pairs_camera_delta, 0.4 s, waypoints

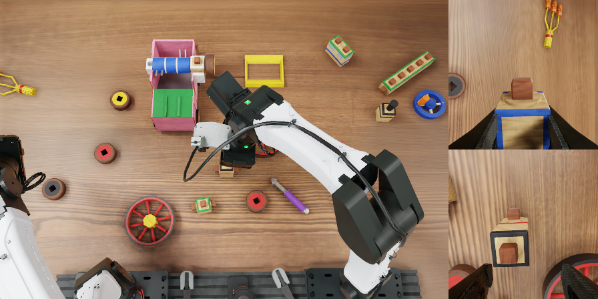R 15 9 851, -20 33 92, 6 -94 35, 52. L -407 8 705, -40 -26 88, 0 -96 -28, 31. Camera 905, -1 -32 -95

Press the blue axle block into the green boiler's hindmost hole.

R: position x=+55 y=-99 z=+5 rotation rx=+1.1 ry=+11.0 rz=+28.7 grip=+1 | L: position x=+0 y=+0 z=+0 rotation rx=+0.0 ry=+0.0 rz=+0.1 grip=-31
